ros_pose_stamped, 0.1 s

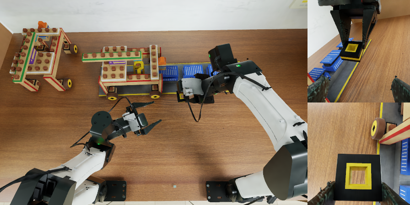R 333 -83 153, 10 53 -84, 98 11 18, 44. L 259 41 171, 41 -91 -9, -89 -38 -27, 65. Camera 60 36 785, 36 1 -93, 0 -100 -1
right_pose: {position: {x: 0.3332, y: -0.0829, z: 0.1534}, orientation: {x: -0.620, y: -0.732, z: -0.245, w: 0.141}}
right_gripper: {position: 0.0440}
left_pose: {position: {x: 0.2590, y: 0.0414, z: 0.1709}, orientation: {x: 0.559, y: -0.480, z: 0.613, w: 0.284}}
left_gripper: {position: 0.0654}

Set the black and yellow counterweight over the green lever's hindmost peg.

right_pose: {position: {x: 0.3039, y: -0.0514, z: 0.1737}, orientation: {x: -0.519, y: -0.791, z: -0.276, w: 0.167}}
right_gripper: {position: 0.0000}
left_pose: {position: {x: 0.2647, y: 0.0369, z: 0.1696}, orientation: {x: 0.557, y: -0.485, z: 0.611, w: 0.285}}
left_gripper: {position: 0.0655}
